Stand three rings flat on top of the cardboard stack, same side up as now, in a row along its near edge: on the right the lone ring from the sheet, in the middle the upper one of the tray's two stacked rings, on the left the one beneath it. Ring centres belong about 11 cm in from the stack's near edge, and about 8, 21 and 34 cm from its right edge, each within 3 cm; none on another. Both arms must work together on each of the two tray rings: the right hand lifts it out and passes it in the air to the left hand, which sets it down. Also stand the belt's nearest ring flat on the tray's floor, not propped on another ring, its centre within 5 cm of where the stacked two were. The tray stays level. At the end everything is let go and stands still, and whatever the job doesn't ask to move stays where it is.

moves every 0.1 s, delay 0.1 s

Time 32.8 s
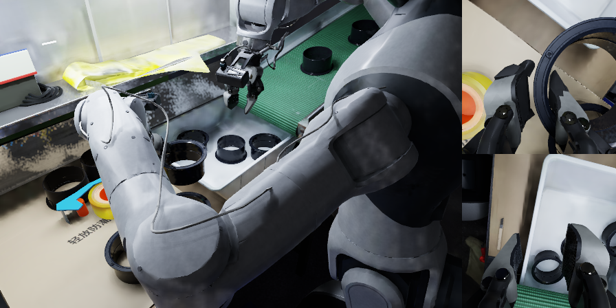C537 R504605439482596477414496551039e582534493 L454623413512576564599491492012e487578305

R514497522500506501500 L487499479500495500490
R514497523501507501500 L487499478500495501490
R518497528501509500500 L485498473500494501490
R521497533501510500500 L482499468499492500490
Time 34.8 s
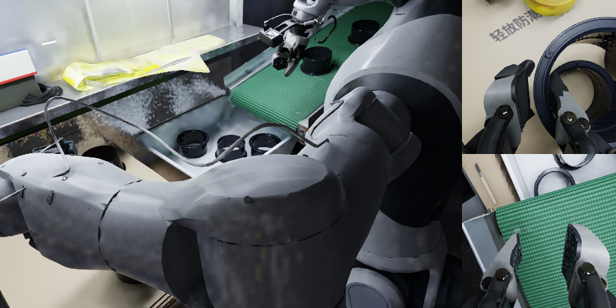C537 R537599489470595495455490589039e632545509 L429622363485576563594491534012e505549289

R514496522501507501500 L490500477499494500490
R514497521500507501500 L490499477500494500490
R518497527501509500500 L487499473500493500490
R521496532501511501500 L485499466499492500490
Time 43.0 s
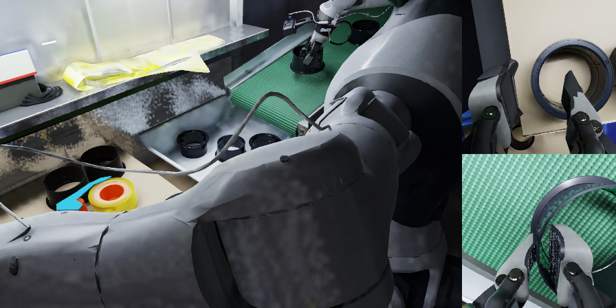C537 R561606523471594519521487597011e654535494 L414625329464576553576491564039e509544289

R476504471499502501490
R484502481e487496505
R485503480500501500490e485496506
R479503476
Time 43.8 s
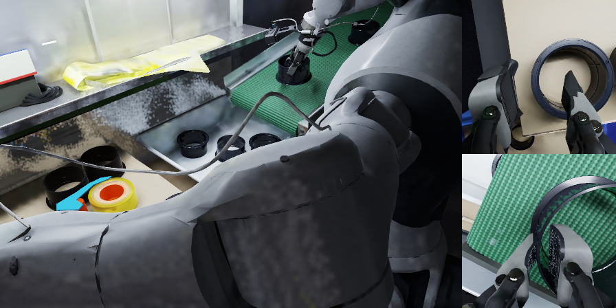C537 R545608506470593520529489595011e639528497 L414625329464576553576491564039e509544289

R476506470499502501490
R484505480
R485505480500500500490
R480505476500502501490
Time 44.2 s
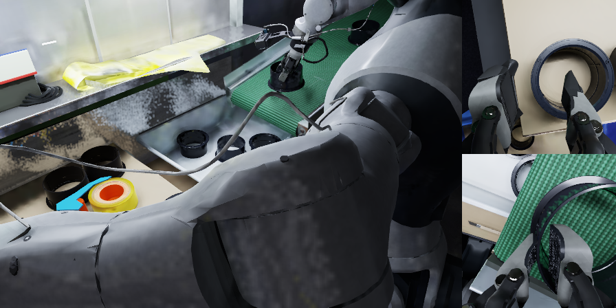C537 R538610497470593519532491594011e630526498 L414625329464576553576491564039e509544289

R476506471500502501490
R485504480
R485505480500501500490
R479505476500503501490
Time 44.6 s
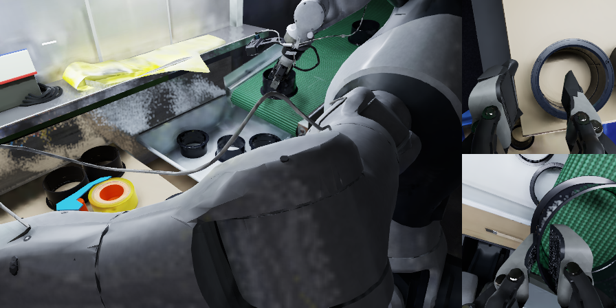C537 R530612488469593520536492593011e619525498 L414625329464576553576491564039e509544289

R476507471499502501490
R484505480
R484507481500501500490
R479509478500503501490e467495487
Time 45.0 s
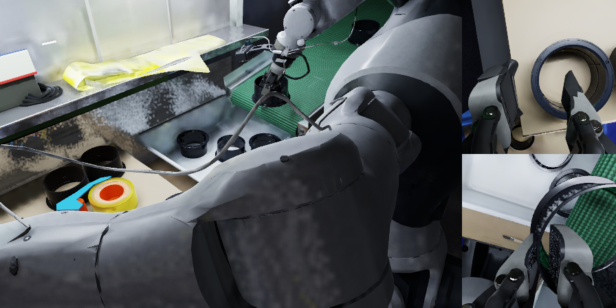C537 R523614479469593520539493592011e608525497 L414625329464576553576491564039e509544289

R476511472499502501490e462495484
R484507483
R484511485500501500490
R479516483500503501490e468504487
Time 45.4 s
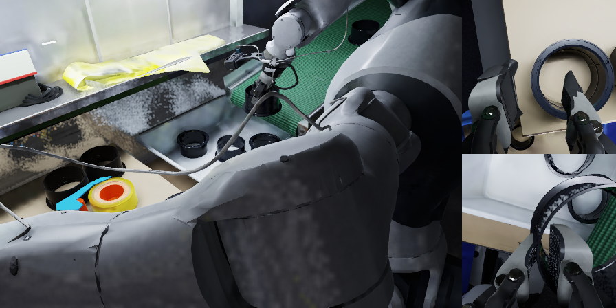C537 R515617471468593520543495590011e596524493 L414625329464576553576491564039e509544289

R476520478499503501490e462505483
R484513486
R485517490500501500490
R480522490500503501490e472508486
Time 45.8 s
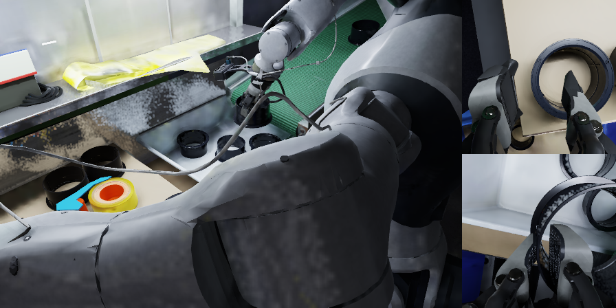C537 R507624465467592521546497589011e585527489 L414625329464576553576491564039e509544289

R479529487499503500490e467510481
R487519493
R488521496500502500490
R483526497500503501490e477511486
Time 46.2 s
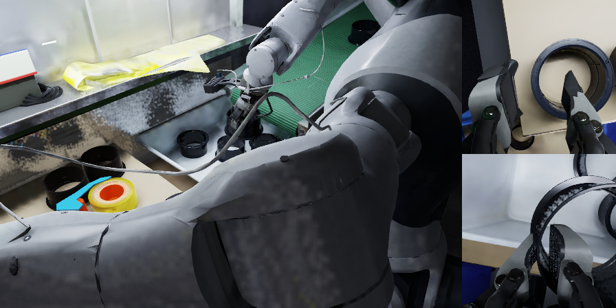C537 R500632462467592521550498587011e575530484 L414625329464576553576491564039e509544289

R482533496500503500490e473513481
R488521499
R491523498500501500490
R489530498499502501490e482515487
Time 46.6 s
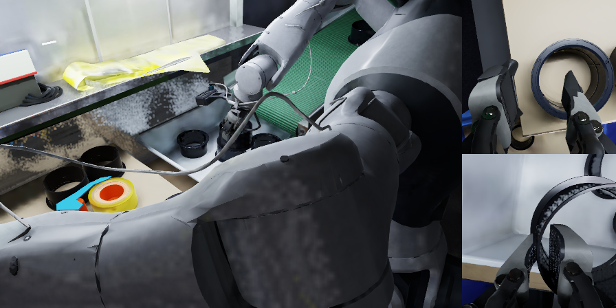C537 R493643461466592522553499585011e567536479 L414625329464576553576491564039e509544289

R490537497499502500490e479519485
R493524500
R497525499
R498531500
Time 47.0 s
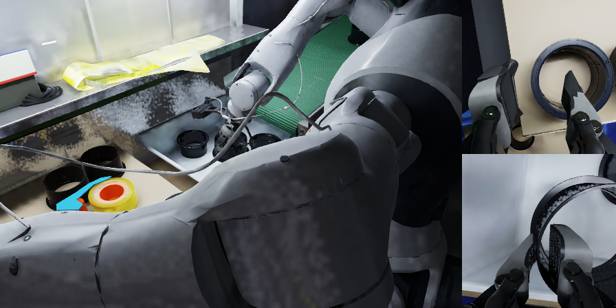C537 R490653461467592522555500584011e561542476 L414625329464576553576491564039e509544289

R500539500
R500525499
R501524499
R499529500
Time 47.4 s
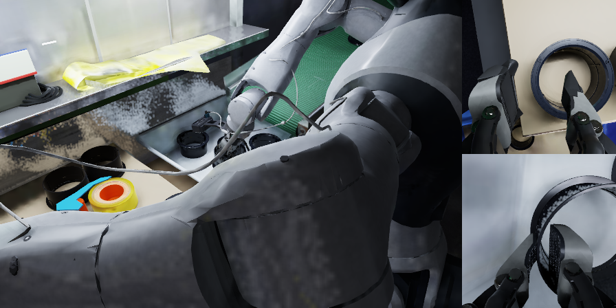C537 R489665461467592522555500584011e558550475 L414625329464576553576491564039e509544289

R503533501
R503529500
R502521501
R502516500
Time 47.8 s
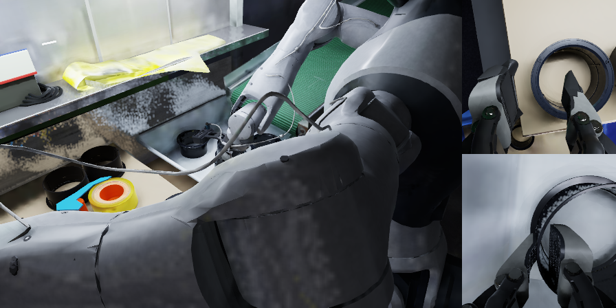C537 R489676461467592522555500584011e555558475 L414625329464576553576491564039e509544289

R501508500500500500522
R500503500500500500522e501505503
R499500500500500500517
hold
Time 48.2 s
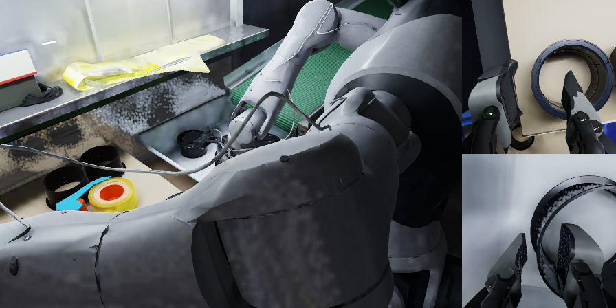C537 R490679461467592522554500584030e555561475 L414625329464576553576491564039e509544289

hold
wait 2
R500488500
R501477500
R500460502
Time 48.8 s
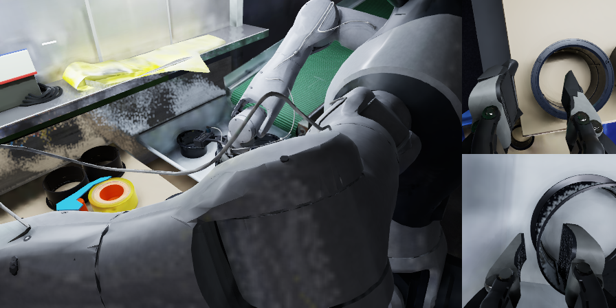C537 R490676461467592522555500584031e556558476 L414625329464576553576491564039e509544289

R501450503
R502444504
R504444505
R505455505
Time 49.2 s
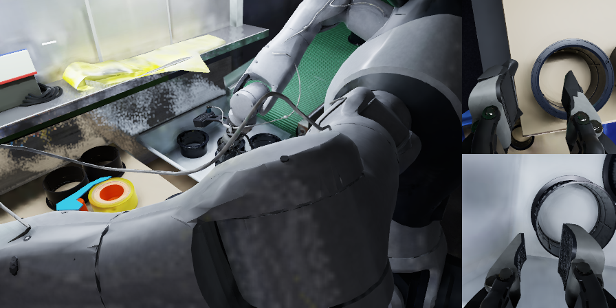C537 R492658462468592522555500584031e561545478 L414625329464576553576491564039e509544289

R504464505
R503482503
R500493501e502492495
Re499496495
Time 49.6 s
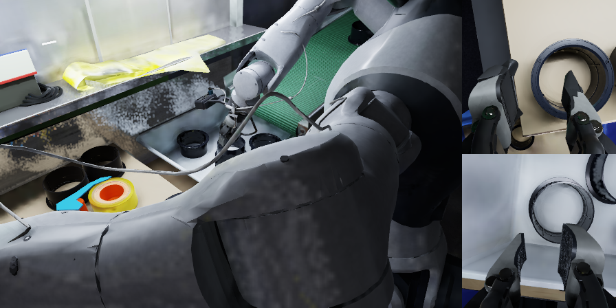C537 R493646463467592522555500584031e566536478 L414625329464576553576491564039e509544289

hold
hold
hold
hold
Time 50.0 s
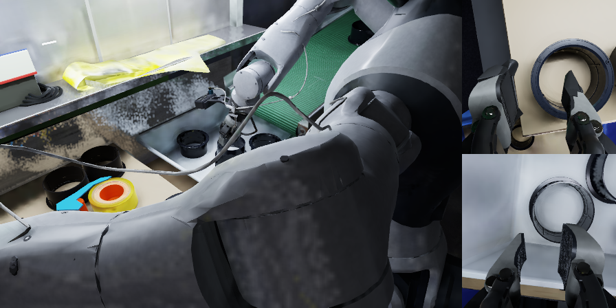C537 R493646463467592522555500584031e566536478 L414625329464576553576491564039e509544289

hold
hold
hold
hold
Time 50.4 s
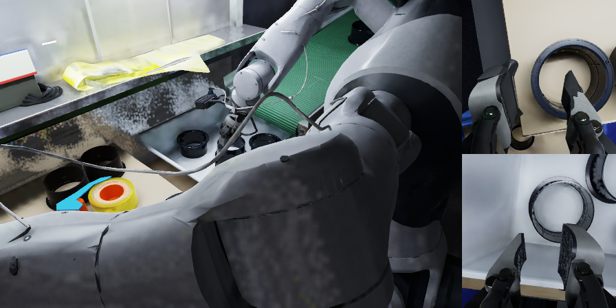C537 R493646463467592522555500584031e566536477 L414625329464576553576491564039e509544289

hold
hold
hold
hold
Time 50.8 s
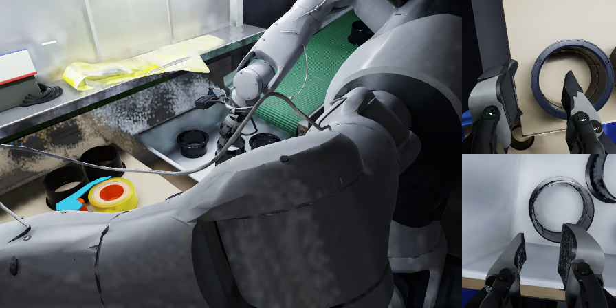C537 R493646463467592522555500584031e566536477 L414625329464576553576491564039e509544289

hold
hold
hold
hold
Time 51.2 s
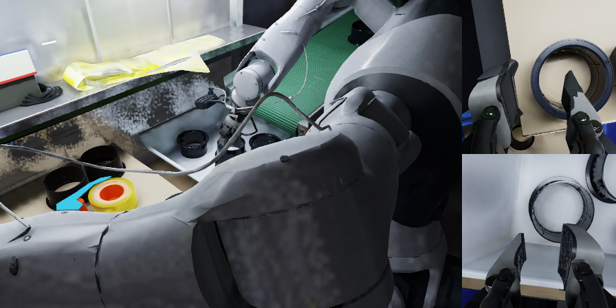C537 R493646463467592522555500584031e566536477 L414625329464576553576491564039e509544289

done
